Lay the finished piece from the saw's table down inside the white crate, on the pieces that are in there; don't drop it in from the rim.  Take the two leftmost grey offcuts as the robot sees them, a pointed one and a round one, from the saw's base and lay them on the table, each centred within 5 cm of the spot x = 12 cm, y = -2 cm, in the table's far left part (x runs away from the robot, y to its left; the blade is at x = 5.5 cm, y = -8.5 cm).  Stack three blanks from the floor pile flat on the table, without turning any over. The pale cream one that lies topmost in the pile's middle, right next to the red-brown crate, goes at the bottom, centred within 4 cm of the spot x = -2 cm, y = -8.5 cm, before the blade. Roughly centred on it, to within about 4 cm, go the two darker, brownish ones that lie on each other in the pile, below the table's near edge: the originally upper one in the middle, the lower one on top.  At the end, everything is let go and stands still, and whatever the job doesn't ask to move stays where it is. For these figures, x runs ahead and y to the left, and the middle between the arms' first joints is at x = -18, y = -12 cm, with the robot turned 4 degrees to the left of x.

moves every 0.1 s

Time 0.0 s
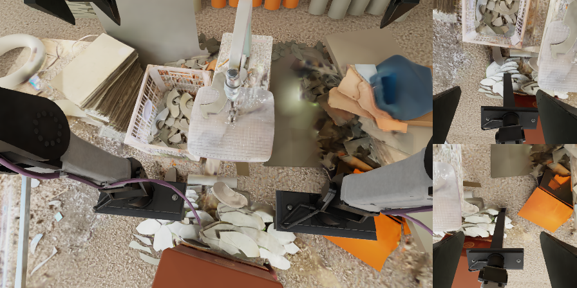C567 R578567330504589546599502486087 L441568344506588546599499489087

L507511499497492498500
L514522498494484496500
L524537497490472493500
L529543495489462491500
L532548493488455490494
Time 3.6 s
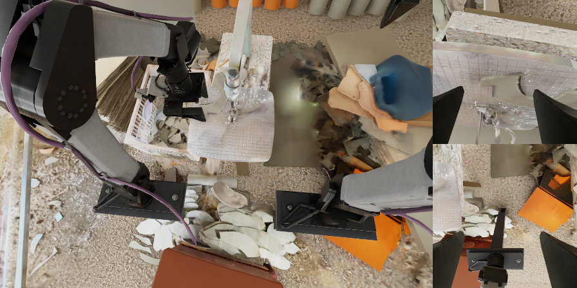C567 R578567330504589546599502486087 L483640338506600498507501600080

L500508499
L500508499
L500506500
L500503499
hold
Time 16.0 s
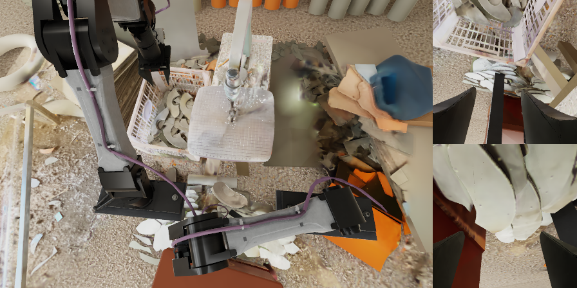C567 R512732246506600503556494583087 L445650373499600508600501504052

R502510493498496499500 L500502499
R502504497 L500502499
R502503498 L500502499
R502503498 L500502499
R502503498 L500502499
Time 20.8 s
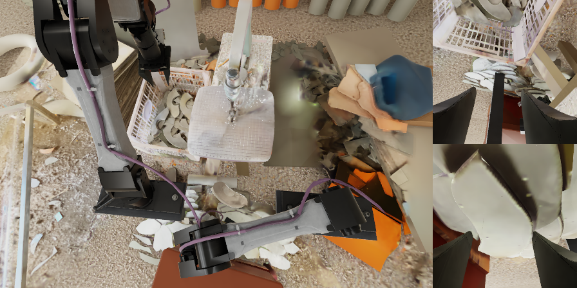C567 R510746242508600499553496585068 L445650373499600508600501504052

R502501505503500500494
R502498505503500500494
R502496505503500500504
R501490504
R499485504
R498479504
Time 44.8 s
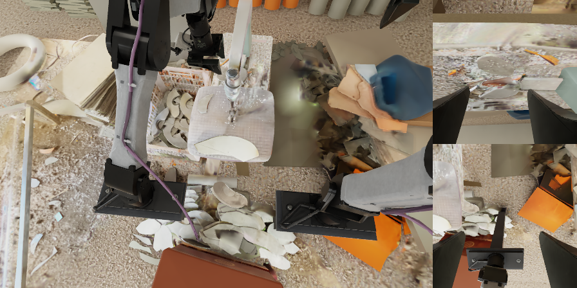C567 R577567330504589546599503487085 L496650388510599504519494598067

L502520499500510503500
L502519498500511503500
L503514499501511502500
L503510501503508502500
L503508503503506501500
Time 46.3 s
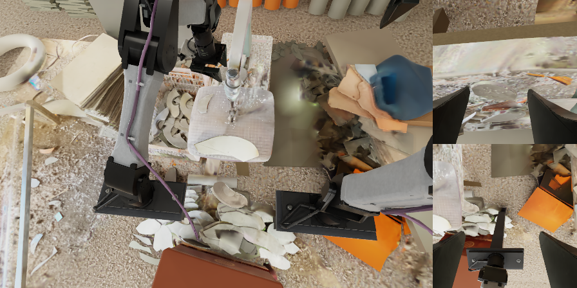C567 R577567330504589546599503487085 L498660388509600503529494596067

L499503496
L497502497
L497502497
hold
hold
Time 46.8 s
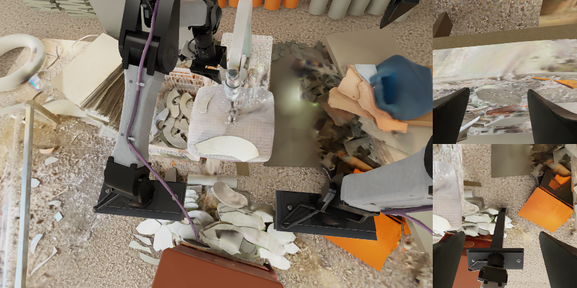C567 R577567330504589546599503487085 L497661387507600503530495595067

L500498501
L501497501
L501497501
L501497501
L501497501
L501497501
L500498501
L501498501
L500498501500500500494
L501498501500500500494
L501498501500500500488
L501498501500500500488
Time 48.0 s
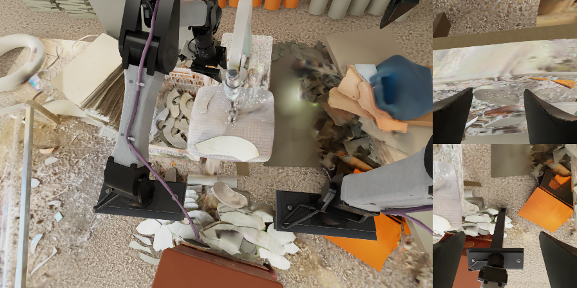C567 R577567330504589546599503487085 L497661388507600504530494595056

L500498500500500500488
L500498498499500500488
L499498497498501500488
L499499496498501500488
L499499496498501500494
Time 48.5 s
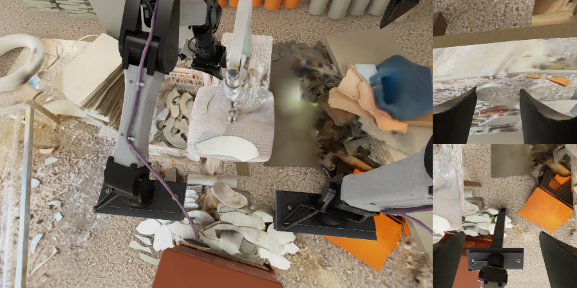C567 R577567330504589546599503487085 L497661389507600505529493596048

L499500496499501500494
L500497497499501500494
L500495497499501500504
L500490499
L501485500
L502480502
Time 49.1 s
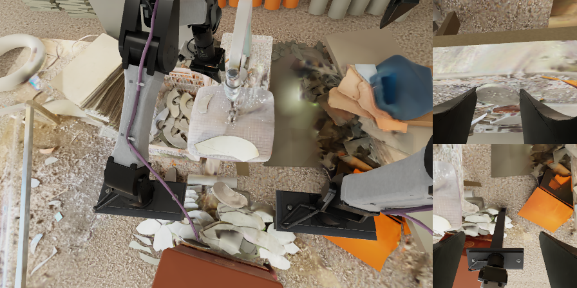C567 R577567330504589546599503487085 L496660385505600498530500595048

L507473517506500497500
L508476519507500497500
L507482517507499497500
L506487515506499497500
L506489513506499497500
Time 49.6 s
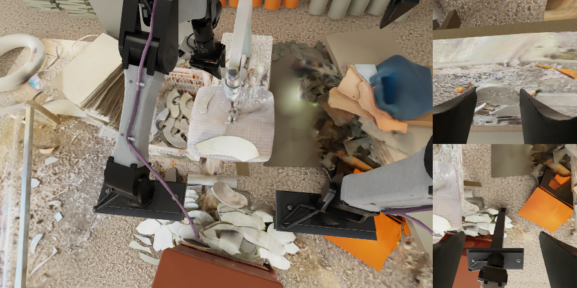C567 R577567330504589546599503487085 L496656386505600498531500595048

L506489514506499497500
L506489514506499497500
L505489512505499497500
L504491510504499498500
L503493507503499499500
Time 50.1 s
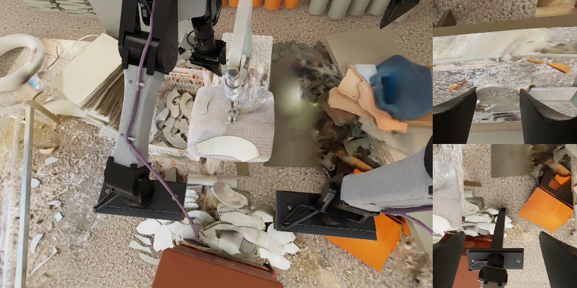C567 R577567330504589546599503487085 L497654388506600501531497595048

L502495505
L501498502
hold
hold
hold
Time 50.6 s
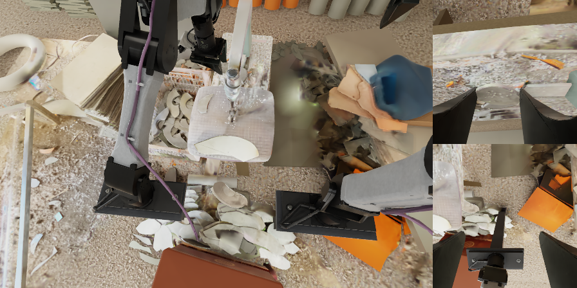C567 R577567330504589546599503487085 L497653389506600503530495595048

hold
L499489488499499500500
L497478478497499499500
L495463459495498499500
L492457446493497499500
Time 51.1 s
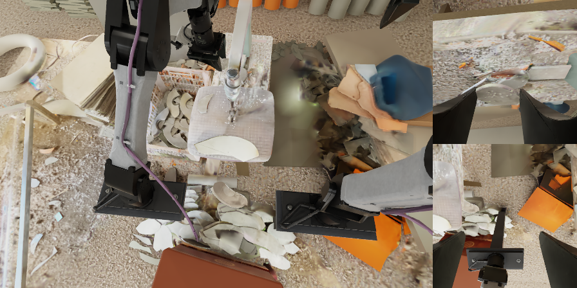C567 R577567330504589546599503487085 L497643383508600504528494596048

L491468431491497500500
L491481424491496500500
L494499424492497500500
L497510429493497500500
L502516443494497500500
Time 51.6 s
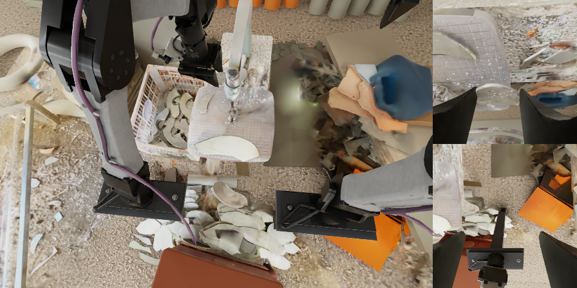C567 R577567330504589546599503487085 L494632357510600501526496597048

L505517452494497501500
L503522470494498501500
L498527480494498502500
L495528487494498502500
L493528486493499503500
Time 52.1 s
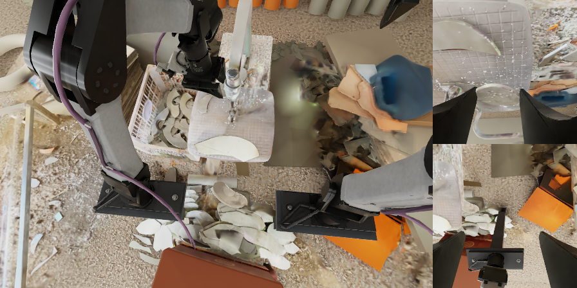C567 R577567330504589546599503487085 L497635351511599503524494597048

L493525486493500503500
L493524486492500503500
L493523485492500503500
L493522486492500503500
L493522485492500503500
L493522485492500503500
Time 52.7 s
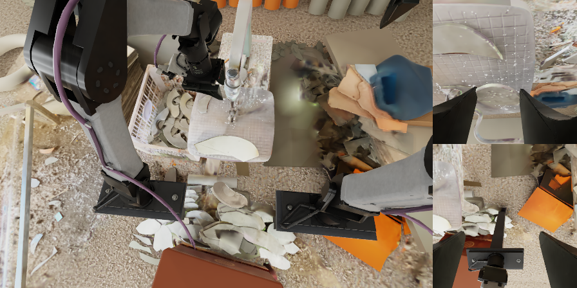C567 R577567330504589546599503487085 L496637350511599501524496597048

L494520488493500503500
L496513493496500502500
L498505497
hold
hold
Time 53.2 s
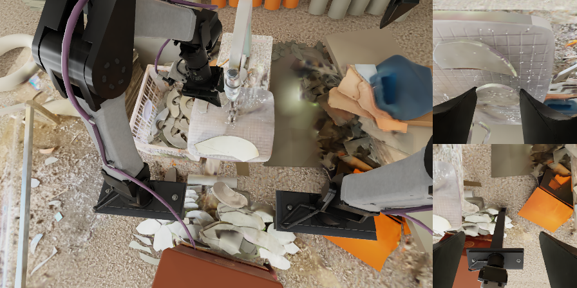C567 R577567330504589546599503487085 L495641347509600497524501597048

hold
L500500500500500500514
L500500500500500500513
L500500500500500500509
hold
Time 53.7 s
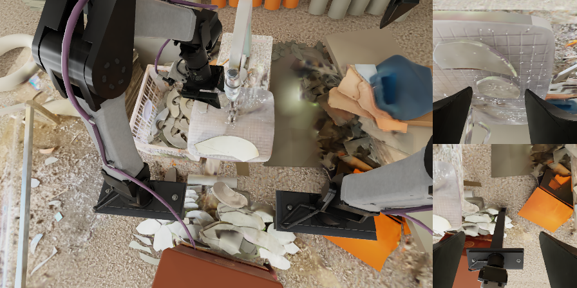C567 R577567330504589546599503487085 L495641347509600497524501597060

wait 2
L500496500
L500492500
L500484500
L501475502
L491472498506507499500
L481469495512514499500
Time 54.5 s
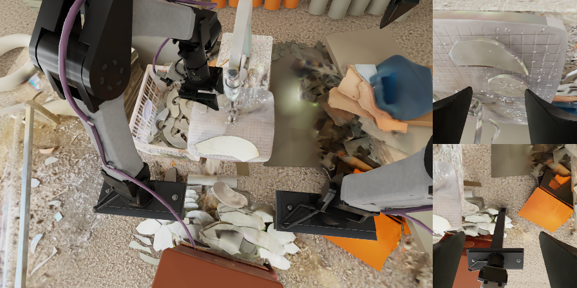C567 R577567330504589546599503487085 L493638344507600494526504596060

L466468478517526500500
L454473465519535503500
L457478459521541506505
L465481459523544508505
L477486459523546509500
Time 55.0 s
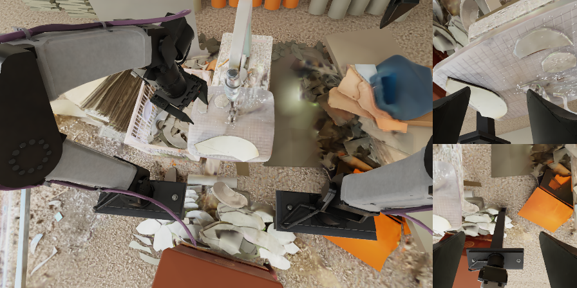C567 R577567330504589546599503487085 L480629327510599514562483576065

L485488459523546510500
L496491459523546511500
L502493461523544511500
L508496463522543511505
L511497466522541511505
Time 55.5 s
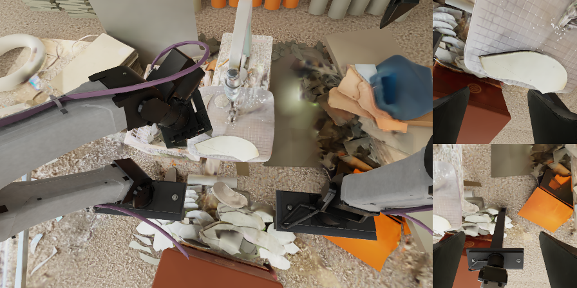C567 R577567330504589546599503487085 L482627309517594531593475525067

L514500467521539512500
L515501468521537511500
L516505469521536511500
L517506471522535510500
L517511471522535510505
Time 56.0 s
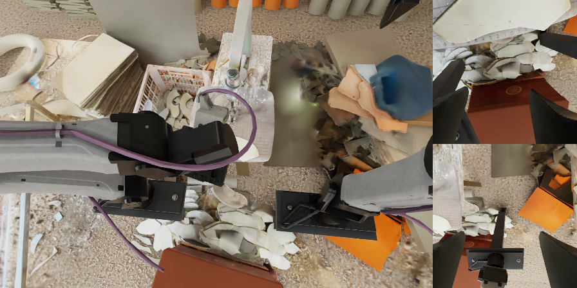C567 R577567330504589546599503487085 L491630287530588537589488456070

L516516470521535510505
L512522469520535510505
L510526468520536509500
L507532468519537509500
L504537469519538510500
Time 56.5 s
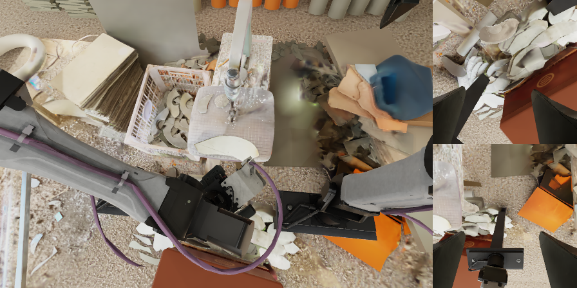C567 R577567330504589546599503487085 L496644268539585536553511416076

L499545472519539512500
L496551475518540513500
L491558486516538514505
L489563494514537516505
L489567506510533518500
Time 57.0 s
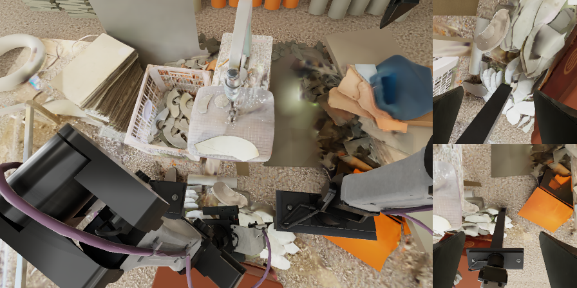C567 R577567330504589546599503487085 L496666257543585529510528404081

L490568513507530521500
L492567523503526521500
L496566528500524521500
L502564529497522518500
L505563529494523515500
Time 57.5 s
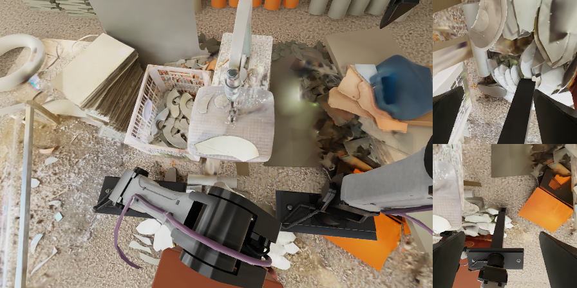C567 R577567330504589546599503487085 L492699268525595521476527407081

L504562532492523512500
L503561534491523511500
L507561535490523512500
L513561534488524512500
L528552528489524515500
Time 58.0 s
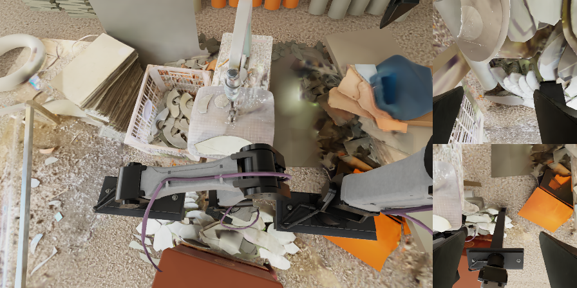C567 R577567330504589546599503487085 L490726285505600507458508410081

L538544523490523517500
L546531517493520513500
L546524513495516509500
L528513508497511505500
L515508505498507501500
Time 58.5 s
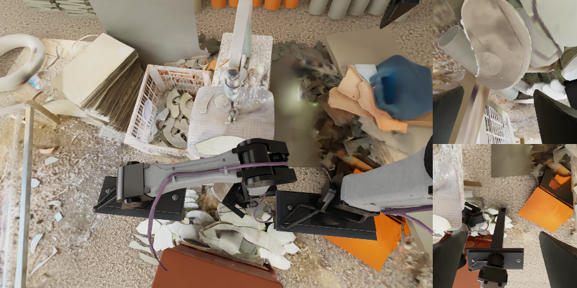C567 R577567330504589546599503487085 L502736290486599501442492419081

L505503503498504500500
L503503502
L504502502
L505502501
L505501501
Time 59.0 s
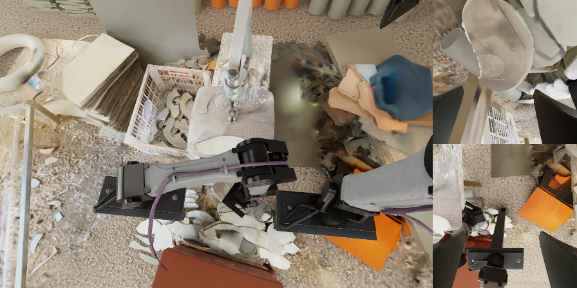C567 R577567330504589546599503487085 L503737291485599500440491421081

L503501500
hold
hold
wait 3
L498507500
L496514499
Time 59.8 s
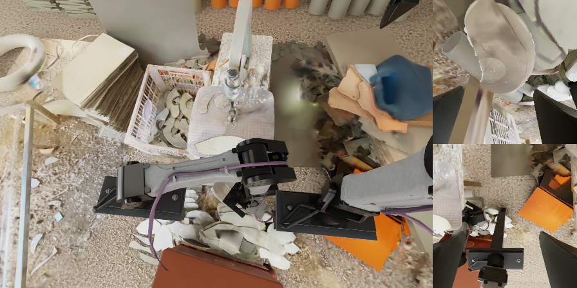C567 R577567330504589546599503487085 L503738291485599499439490421081

L495513499500501500500
L495512499500501499496
L499511499
L502512499499501497500
L502509499
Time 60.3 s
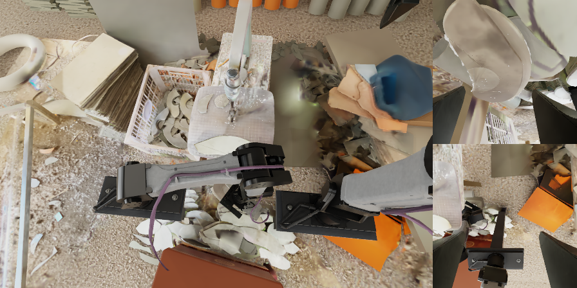C567 R577567330504589546599503487085 L500743290484599498439489422077

L503508500
L504508501
L505509501
L503508500
L502507500
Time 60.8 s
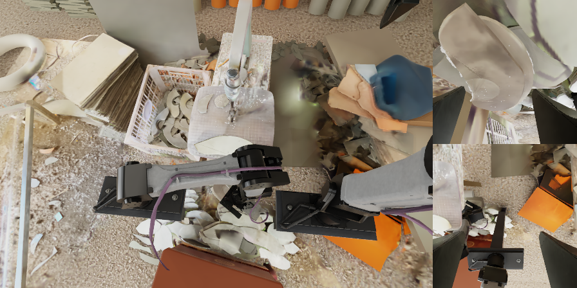C567 R577567330504589546599503487085 L500747290485599498439489422077

L502504500
L503502500
L504500500
L504500500
L504500500
L503500500
L503500500
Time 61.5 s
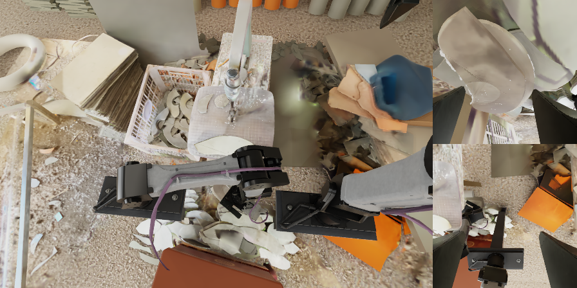C567 R577567330504589546599503487085 L500748290485599498439489422077

hold
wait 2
L501500500500500500494
L501500500500500500494
L501500500500500500488
L500500500500500500488
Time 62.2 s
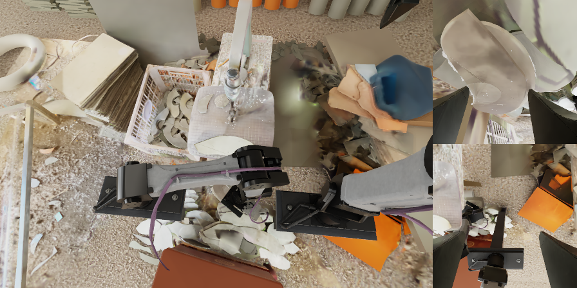C567 R577567330504589546599503487085 L501748290486599498439490422066

L500500500500500500488
L500500500500500500488
L500500500500500500494
L500500500500500500494
L500497500500500500494
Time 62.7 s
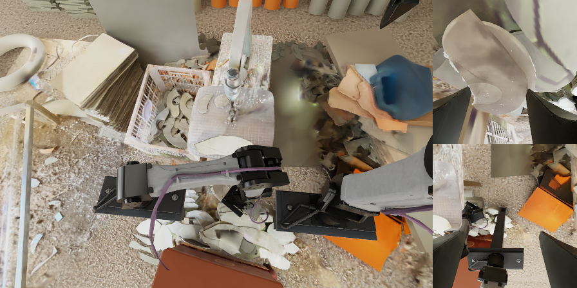C567 R577567330504589546599503487085 L500748290486599498439490422064

L500495500500500500504
L500489500
L499484500
L503478501
L509473502
L503473499501502493500
L494473497502502487500
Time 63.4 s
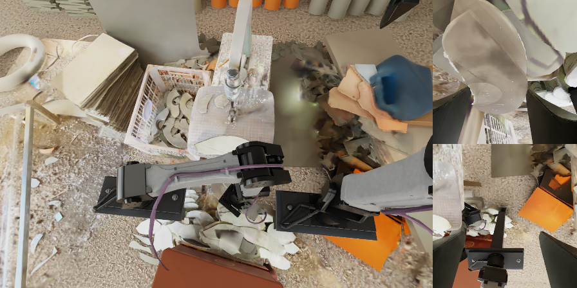C567 R577567330504589546599503487085 L499742290491600499438493422064

L480463488502504487500
L466453480502505491500
L473443475502506494500
L488438477503504494500
L502435481503502494500
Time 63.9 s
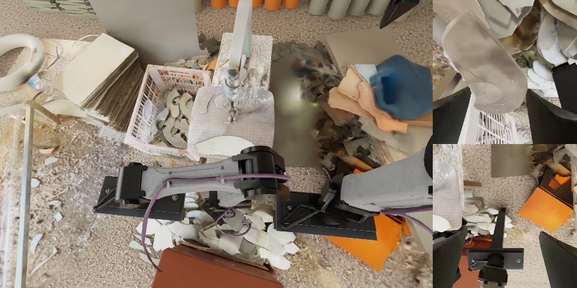C567 R577567330504589546599503487085 L487723281503600500430502429064

L508434483503500494500
L508434486503499495500
L506434488503499496500
L505434489503499497500
L507435490503499496500
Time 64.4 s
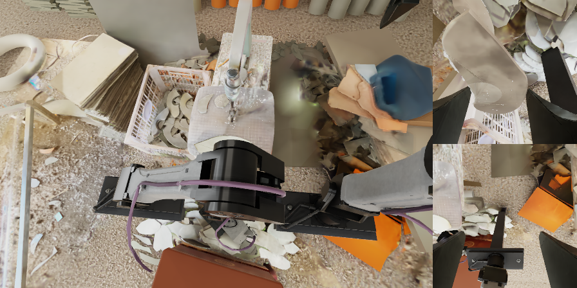C567 R577567330504589546599503487085 L490696273506600499426504433064

L510435491503499494500
L510435492503498494500
L509435494502498494500
L512436495502498493500
L513436497502497492500
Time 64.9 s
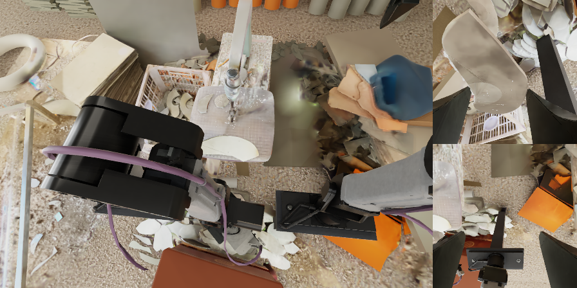C567 R577567330504589546599503487085 L491669269508600500425505434064

L517437497501497492500
L525435498501495491500
L528434499501495491500
L528435506502491493500
L526436514502488496500
